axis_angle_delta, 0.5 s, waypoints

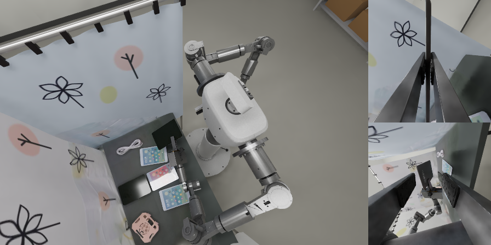R 58 -193 212, 99 8 -14, -15 18 -97, 45. L 291 -87 209, -18 -98 12, -44 -2 -90, 6. Camera 346 200 1302, -14 -31 -94, -90 43 0

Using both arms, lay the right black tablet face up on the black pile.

right position: 0.0 0.0 0.0; rotation: -0.99 0.03 0.12 0.1; gripper: 4.5
left position: 11.7 4.2 0.1; rotation: -0.33 0.70 0.63 37.8; gripper: 0.0
